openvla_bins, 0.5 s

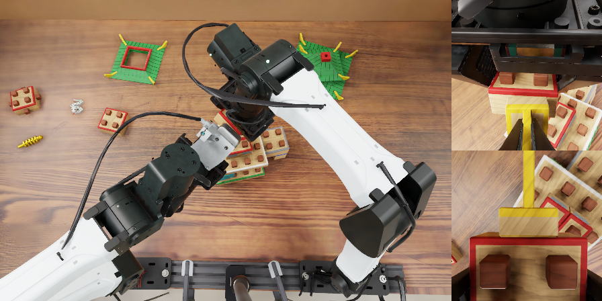R 23 -67 690, -16 18 97, 68 73 -3, 63. L -13 -24 640, 48 -56 68, 73 68 3, 5. Camera 837, -1 -36 -93

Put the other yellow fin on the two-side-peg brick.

128 128 128 128 128 128 61 123 126 133 128 128 127 0
